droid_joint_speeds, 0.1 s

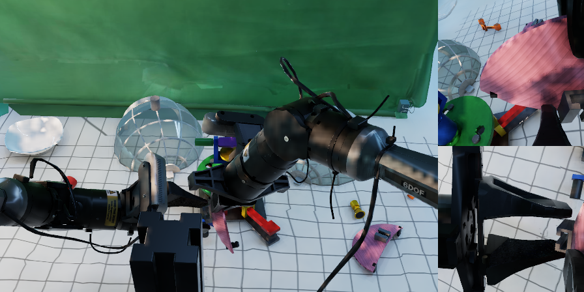R joints 45 87 -73 8 50 24, 263 -7 198, 27 42 -87, 34 -88 -32, 3. L joints -21 90 -36 73 -50 -18, 275 25 152, 30 -89 -35, -91 -15 -39, 32. Camera -228 -36 718, 76 5 -64, 6 -100 0

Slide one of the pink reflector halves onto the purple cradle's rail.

[0.00, 0.00, 0.00, 0.00, 0.00, 0.02, 1.00, 0.28, -0.23, 0.11, 0.33, -0.15, -0.20, 0.67]
